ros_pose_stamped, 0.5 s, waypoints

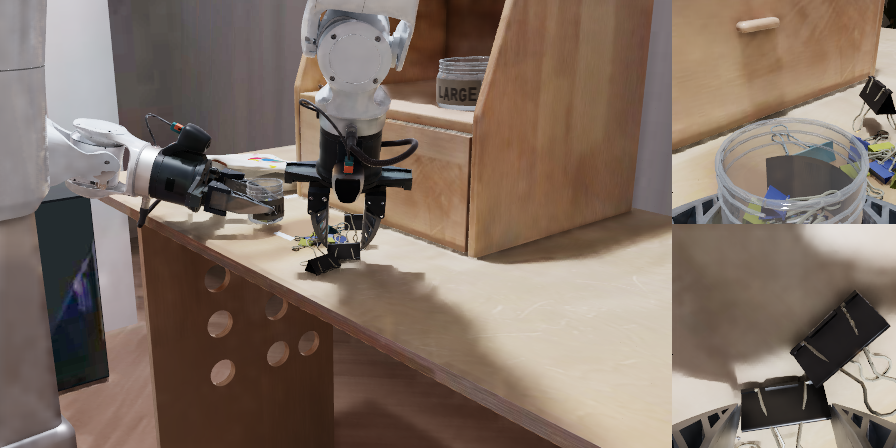R 375 -109 24, 16 23 -96, -75 66 3, 40. L 381 73 35, 69 -68 -26, -70 -71 0, 50. Camera -197 -792 323, 61 74 -29, 77 -64 -1
right_pose: {position: {x: 0.3748, y: -0.1086, z: 0.0243}, orientation: {x: -0.403, y: 0.904, z: 0.072, w: 0.122}}
right_gripper: {position: 0.0401}
left_pose: {position: {x: 0.3810, y: 0.0729, z: 0.0350}, orientation: {x: 0.733, y: -0.301, z: 0.563, w: 0.233}}
left_gripper: {position: 0.0496}

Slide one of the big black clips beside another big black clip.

right_pose: {position: {x: 0.3741, y: -0.1103, z: 0.0223}, orientation: {x: -0.402, y: 0.905, z: 0.072, w: 0.120}}
right_gripper: {position: 0.0360}
left_pose: {position: {x: 0.3810, y: 0.0730, z: 0.0352}, orientation: {x: 0.733, y: -0.302, z: 0.564, w: 0.233}}
left_gripper: {position: 0.0088}
